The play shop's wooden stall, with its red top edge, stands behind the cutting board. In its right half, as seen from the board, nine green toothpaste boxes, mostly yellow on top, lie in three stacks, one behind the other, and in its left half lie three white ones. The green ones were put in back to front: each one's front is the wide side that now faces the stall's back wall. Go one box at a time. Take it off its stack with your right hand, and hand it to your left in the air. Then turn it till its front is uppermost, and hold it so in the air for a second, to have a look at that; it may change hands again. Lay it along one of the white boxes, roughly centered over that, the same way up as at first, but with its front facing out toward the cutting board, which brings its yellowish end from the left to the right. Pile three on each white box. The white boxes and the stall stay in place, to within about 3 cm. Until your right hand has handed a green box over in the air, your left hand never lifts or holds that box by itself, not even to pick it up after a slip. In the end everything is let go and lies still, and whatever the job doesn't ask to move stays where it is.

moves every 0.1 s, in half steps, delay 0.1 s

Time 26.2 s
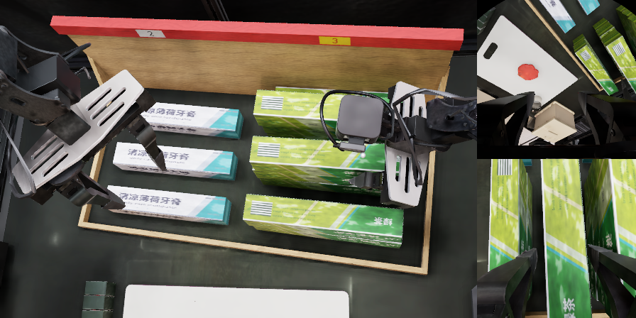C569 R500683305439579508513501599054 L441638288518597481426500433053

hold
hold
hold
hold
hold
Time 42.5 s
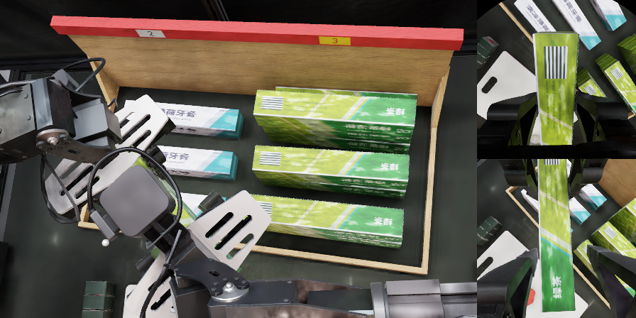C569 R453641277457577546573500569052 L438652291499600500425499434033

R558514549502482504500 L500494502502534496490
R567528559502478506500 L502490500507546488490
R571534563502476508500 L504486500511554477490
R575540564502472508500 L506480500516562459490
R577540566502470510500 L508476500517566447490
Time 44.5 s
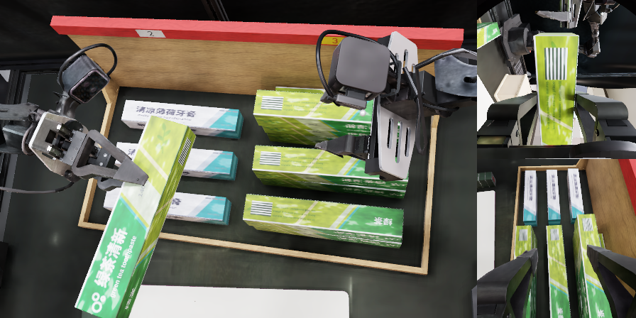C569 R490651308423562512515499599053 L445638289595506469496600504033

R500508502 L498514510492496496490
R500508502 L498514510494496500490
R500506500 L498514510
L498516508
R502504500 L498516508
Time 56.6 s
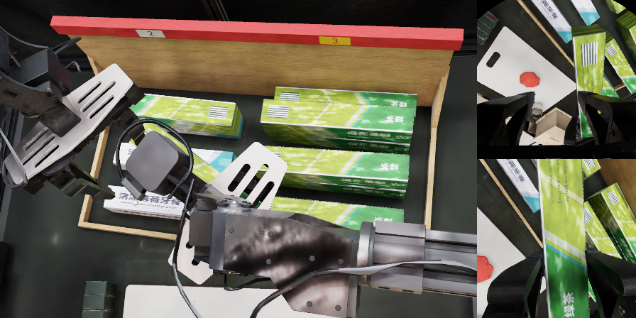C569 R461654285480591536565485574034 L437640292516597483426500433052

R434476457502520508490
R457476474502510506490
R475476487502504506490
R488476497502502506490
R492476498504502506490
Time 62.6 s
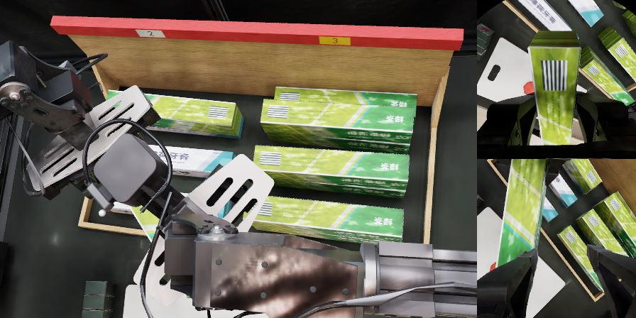C569 R460641282469588537567492574052 L436650291515597482416503445033

R577534562505470520500 L518496503514560465490
R579536562505468522500 L518490501516562451490
R577538564503468524500 L518482499513562435490
R575540562501468524500 L518478501508560424490
R569540555499470524500 L520478501498552416490
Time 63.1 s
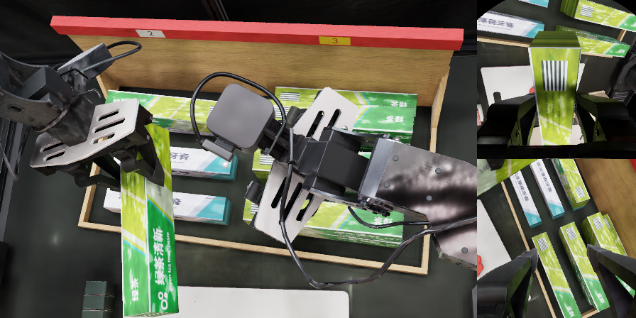C569 R477646297446578531545496589052 L440648291540590480408539494033

R562536549497472524500 L520478501490546412490
R550530540495476524500 L518480501482532413490
R542528532493478522500 L518478499476524415490
R527524519493482518500 L518480497470512421490
R514520509491484516500 L516484497468504427490
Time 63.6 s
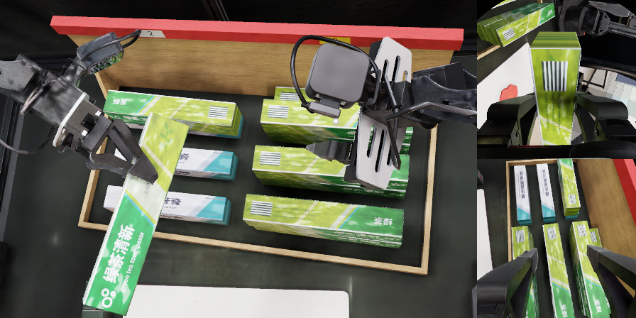C569 R489650308428567519522496597052 L443642291577547456456588517033

R504518500491488512500 L512496499471498439490
R500516496490492508500 L510506502472498449490
R498516496490496504500 L508510504476498467490
R498516494492500500500 L506512506481498479490
R500514496494500500500 L504514504487498489490
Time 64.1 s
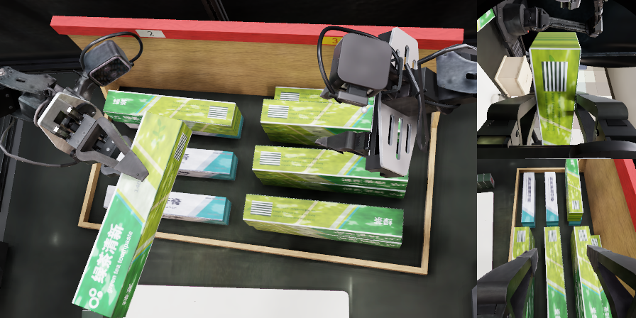C569 R491650309422562513515498599052 L445638290587506451496600505033

R500514496494500500500 L502518504492498496490
R498514496492500500500 L504518504492500500490
R498512496 L504518504494500502490
R500508498 L504518504494500502490
R500504500 L504516504494500502490
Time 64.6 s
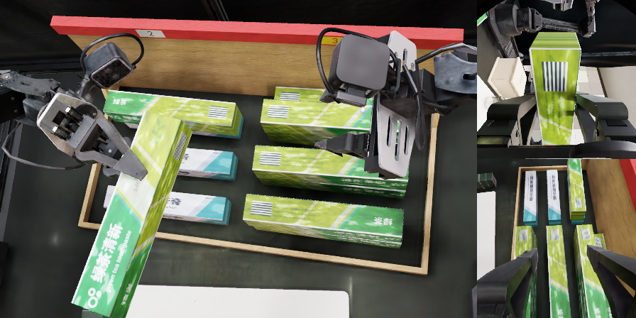C569 R490652308422562511515500599052 L445638290587502451499600503033

L502514504
L500510502
L500504500
hold
hold
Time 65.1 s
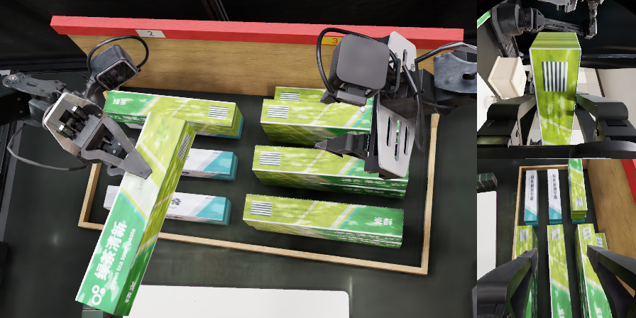C569 R490652308423562511515501599052 L445640291587501451498600500033

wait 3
L500500500502500504490
L500502498504500510490
L500502500509502524490
L500496500514506535490
R500500498 L498496508524518545490
R502504498 L495502514532530550490
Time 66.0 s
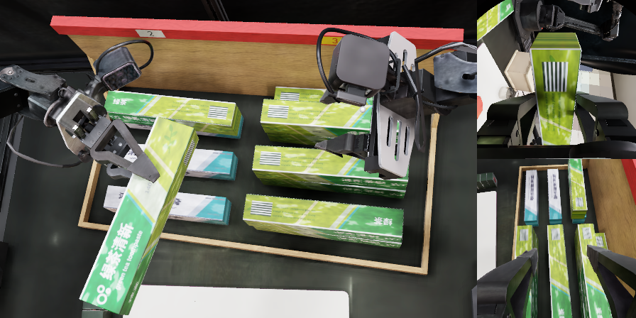C569 R490652308423562511515501599052 L445645291584519448479598503033

R503516488500500496500 L491522526541544558490
R505528478500500494500 L490548535547554568490
R506548464499500488500 L488564545557564567490
R506560454499498486500 L486570549563572565490
R507572444497496482500 L485576555569574557490
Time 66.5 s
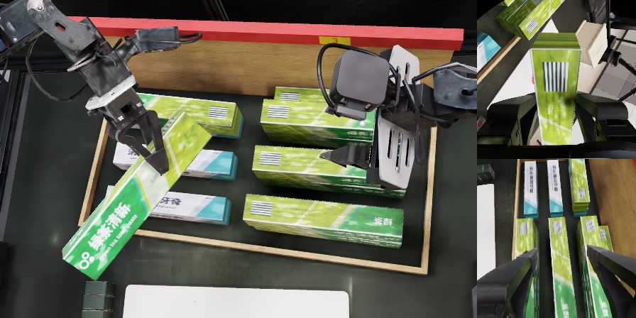C569 R492657305425565512516501599052 L442654298539569438447571546033

R511576439497496482500 L485578559572576549490
R511580439497496482500 L489576559572576535490
R513578439499498482500 L491574557571574525490
R511572445499498482500 L495566552561568513490
R510564451499496484500 L498562550552562503490
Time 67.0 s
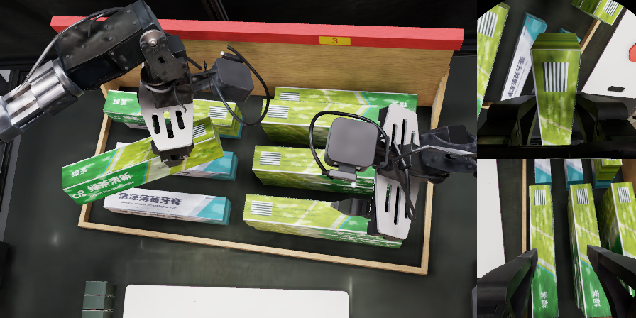C569 R494673294434575510516501599052 L438674310484595475476521595033

R508548466499496488500 L496556540538552500490
R507534474500498492500 L498546532526542497490
R505522484500498494500 L501524522516530495490
R504514490 L503508516512518493490
R504510494 L504502510510510492490
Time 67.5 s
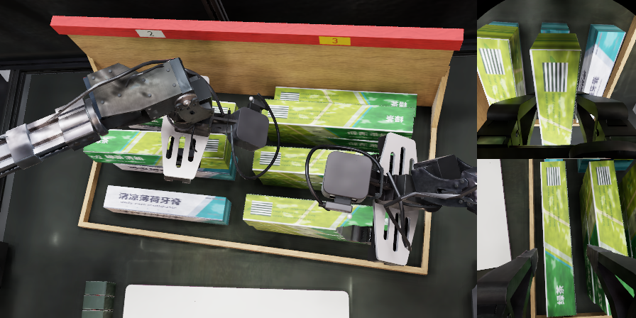C569 R495680288438578509515500599052 L437690315477597498510504599033

R504510494 L506502506510504492490
R502508494 L508500506508502492490
R504510494 L508502506508502494490
R502506496 L508502506508500494490
R500504496 L508508504508500494490
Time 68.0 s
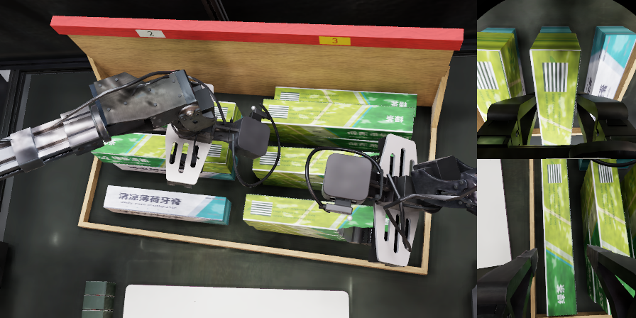C569 R495681288439579509514500599052 L437696316478598500513503599033

R500504496 L506506506508500496490
L506504504506500496490
L506498504506500496490
L504498506506500498490
L506496506506500498520
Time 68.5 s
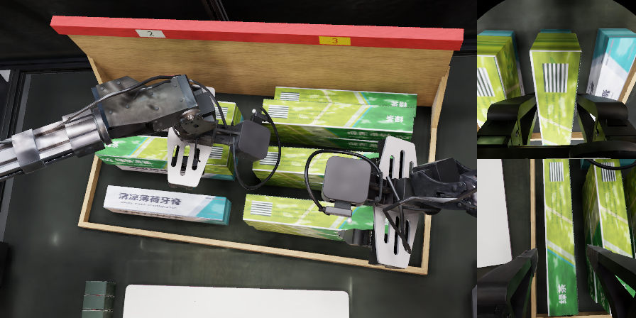C569 R495681287439579508514500599052 L437699316479598501514502599033

L506496506506500498520
L506494506506500496514
L506492506506500496500
L504492504
L502490502
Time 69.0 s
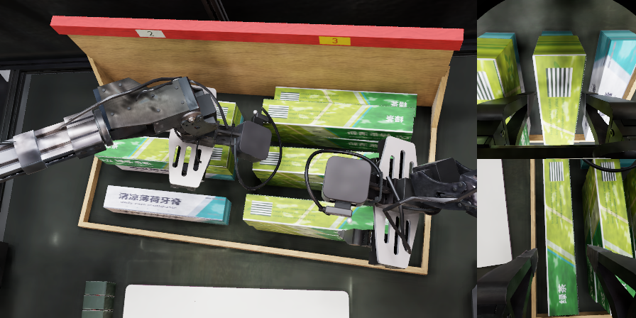C569 R495681287439579508514500599052 L437699316479598502514501599052

L502490502
L502490500
L502490502
L502490502
L502492500
L502494500
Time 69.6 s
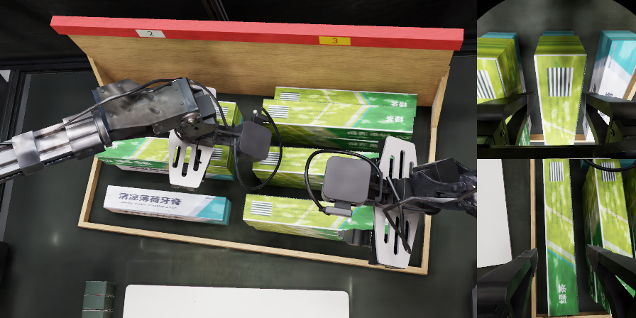C569 R495681287439579508514500599052 L437699316480598503514500599052

hold
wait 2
R500504500 L500490500
R500508500 L500482500
R502524498 L502458500
R502532498 L504442502
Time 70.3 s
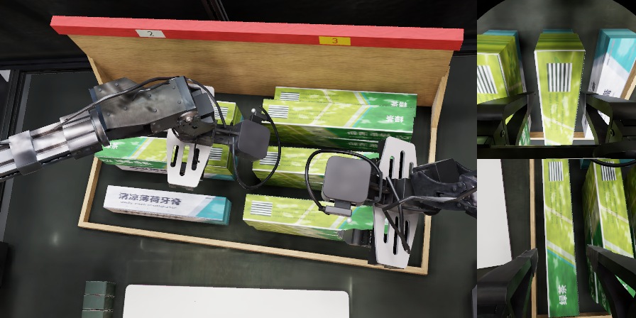C569 R495682287439579508514500599052 L437697316479598503514500599052

R502542498 L508424498502492498500
R502546498 L508416492502486498500
R502546498 L509416476500468498500
R502542498 L510418463500454498500
R502532498 L510416449500434498500
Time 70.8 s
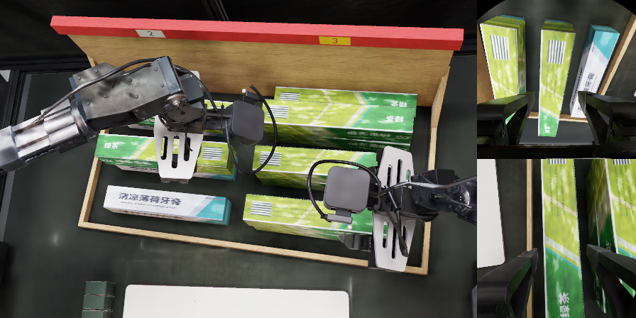C569 R495691287439579509514500599052 L437682313478598500499499600052

R500522498 L511414441502422498500
R502512498 L513406433502408496500
R502506498 L513402429500400496500
R502504496 L511402431500390496500
L511402433500384496500
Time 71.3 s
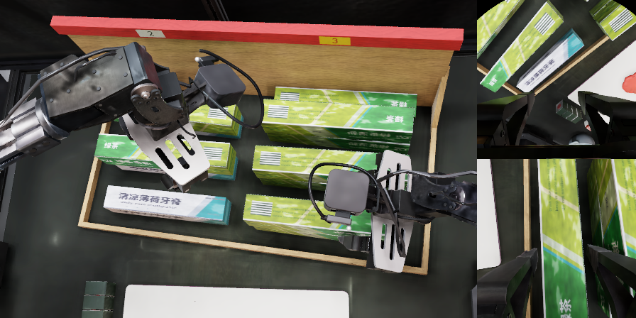C569 R495695288439579509515500599052 L439664299484598488432498573052

R502502496 L511410443498384496500
R502502498 L510416449496386496500
L508430466496392496500
L505446476494396496500
R502500498498500500472 L503468488494408498500
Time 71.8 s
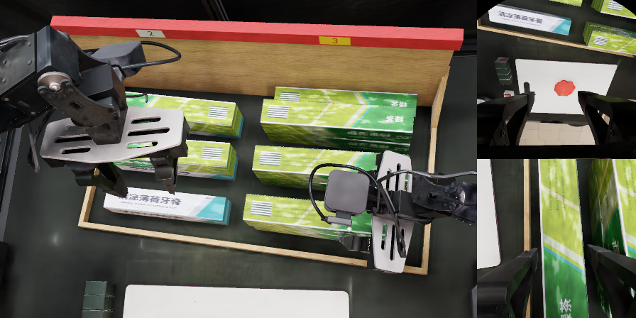C569 R495695287439579509514500599052 L441644288503598480401501488052

R500500498500500500472 L504482496492418498500
R502500500500500500483 L504498500494436500500
R502500500500500500491 L502506502494448502500
R502502500500500500492 L502512502496468502500
R502500500500500500492 L500514502498482502500
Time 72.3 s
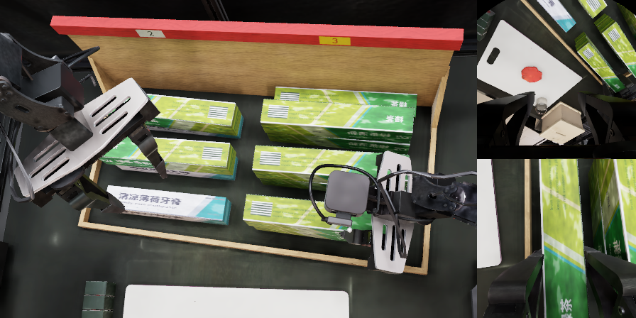C569 R495695287439579508514500599033 L441639287517597481423501437052

L500514502498494502500
L500514502
L502512502
L502514502
L502514504
L502514502
L502510500
L502510502
L502510502
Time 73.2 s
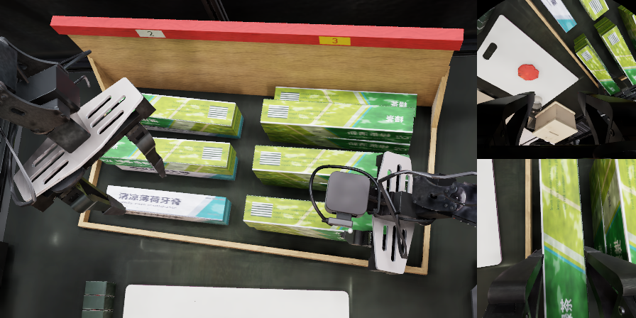C569 R495695287439579508513500599034 L441640287518597482426501433052

L502506502
hold
hold
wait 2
R500484502
R500468502
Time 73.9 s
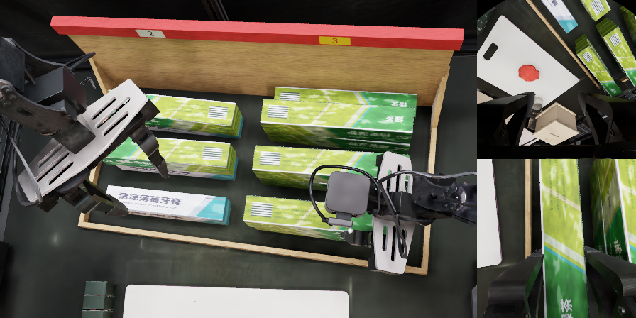C569 R495695287440579508514501599034 L441641287517597481426500433052

R488426503502504502490
R476390505504506502490
R454360498508508504490
R438344493510512502490
R417344490512520503490
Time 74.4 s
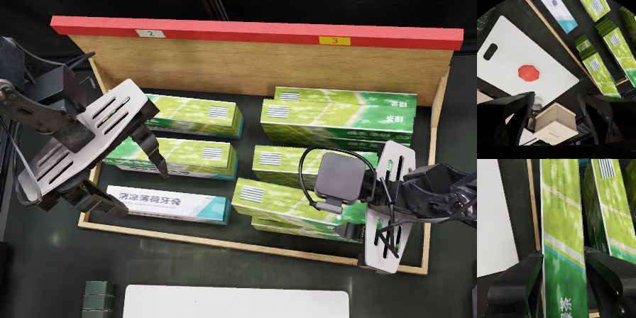C569 R492678286442580511524505597033 L441641287517597481426500433052

R405348489512526503490
R391378487514532505490
R383404486512536503490
R381436486512536505490
R383456484512536505490
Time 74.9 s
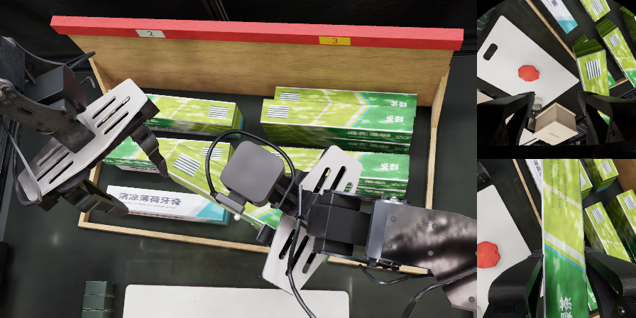C569 R473655282449581528552503586033 L441641287517597481426500433052

R393468485512532505490
R401472483510530506490
R419470488508522506490
R433470487508516506490
R456470492506510508490
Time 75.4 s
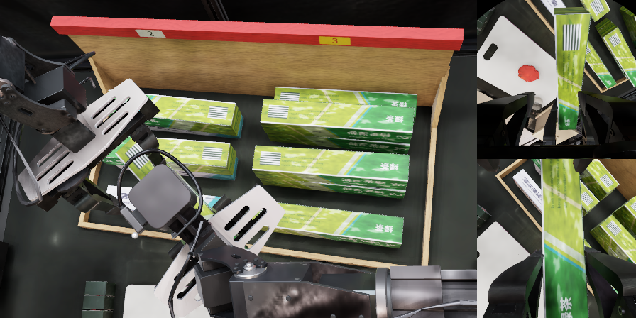C569 R454654279460580544572499569033 L441641287517597481426500433052

R470470491504502508490
R482470495504498508490
R486472495504498508490
R488472495504498508490
R488472495502496506490
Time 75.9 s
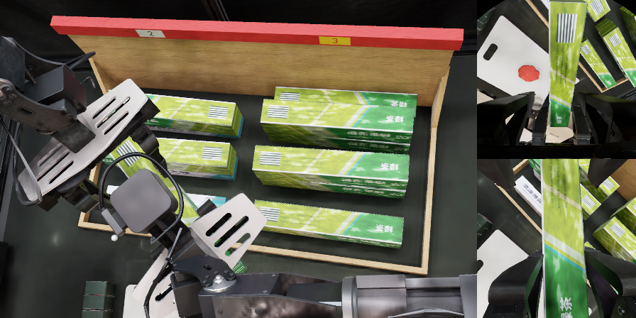C569 R451654279462580547576498565033 L441641287517597481426500433052

R488470493502496506490
R492476494502496506490
R496484496
R498490498
R500490502
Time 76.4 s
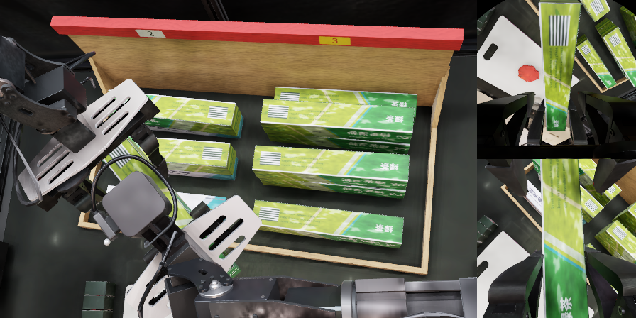C569 R449652278460579547575499566033 L441641287517597481426500433052

R500492502
R500496502
hold
hold
hold
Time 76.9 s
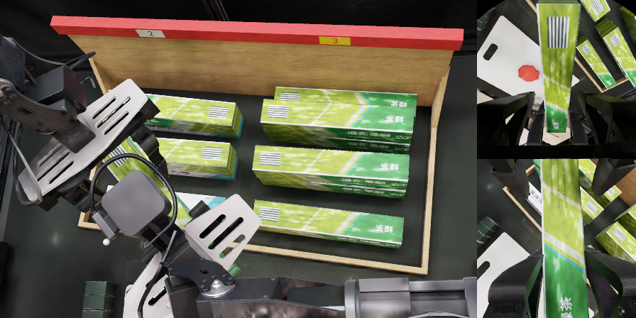C569 R449650278458578547574500567033 L441641287517597481426500433052

hold
L498506502504500504500
L496514506506500508500
L492526510513502513500
L489534513519502517500
L487540511523504519500
L484544509523504519500
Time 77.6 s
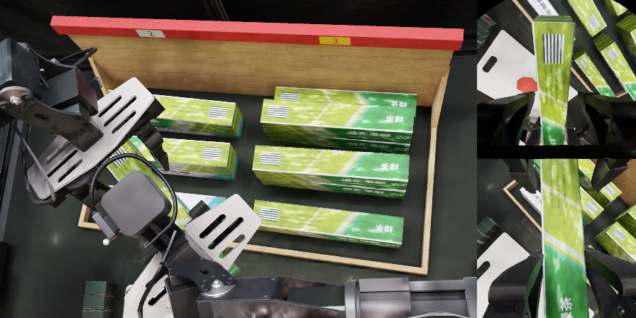C569 R449650278458578547574500567033 L440645291510599489426500433052

L486540505517502517500
L488532505513500515500
L492522500508500510500
L492514496504500508500
L496508494
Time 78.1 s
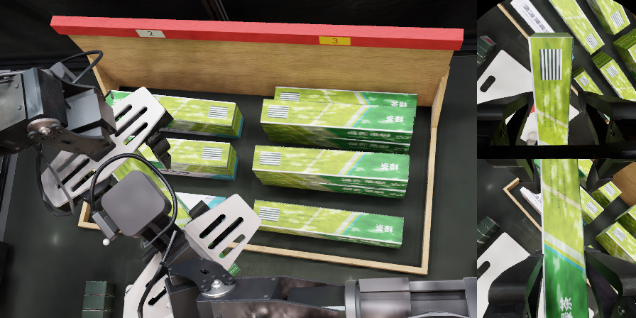C569 R449650278458578547574500567033 L438650293502600500425501433052

L496508494
L496508492
L498506492
L498504494500500502471
L498502496500500500471
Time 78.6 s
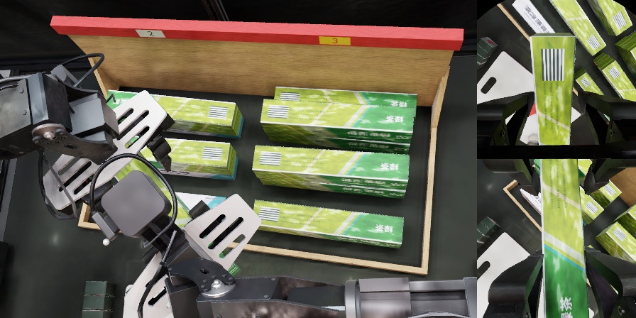C569 R449650278458578547574500567033 L438651292500600500425500434046

L498502498500500500483
L500500500500500500489
L498498500500500500490
L500496500500500500491
L500498500500500500491
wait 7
R500498500500500500521
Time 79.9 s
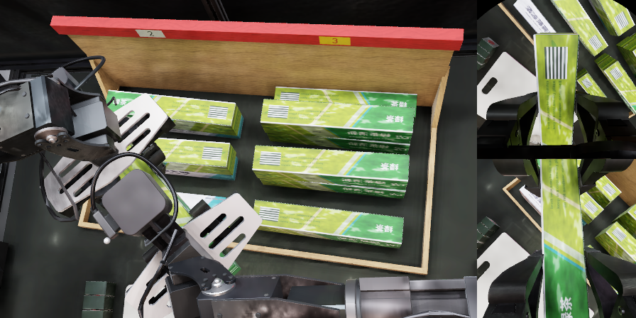C569 R449651278458578547574500567033 L437651292499600500425500434034

R500500500500500500521
R500500498500500500515
hold
R500502496
hold
